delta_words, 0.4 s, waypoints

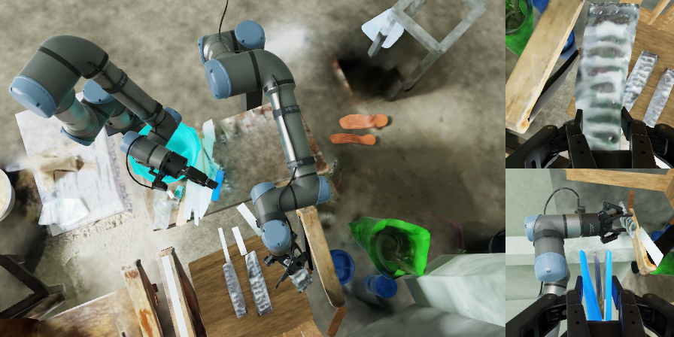R -122 1106 226, 89 9 -45, -8 100 4, 36. L 100 1255 23, 13 98 -14, -72 0 -70, 46. Camera 1427, 0 97 25, 100 0 0

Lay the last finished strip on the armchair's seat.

R right 0 close 1 L left 10 down 150 near 40 tipaway 1 cw 18 close 40
